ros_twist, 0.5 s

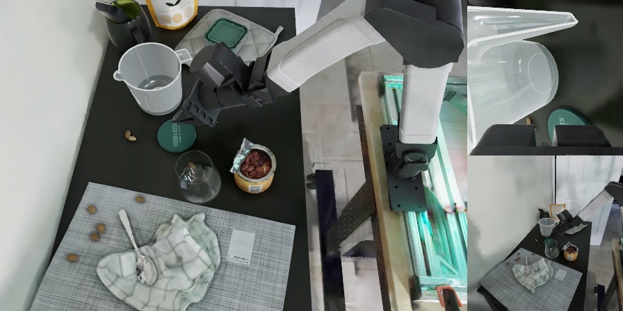R 484 -61 57, 70 -26 -66, -66 14 -74, 0. Camera 325 349 703, 4 -46 -89, -100 -8 0

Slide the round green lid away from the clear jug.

twist: {linear: {x: 0.013, y: 0.012, z: -0.010}, angular: {x: 0.09, y: -0.05, z: -0.08}}
gripper: {position: 0.000}
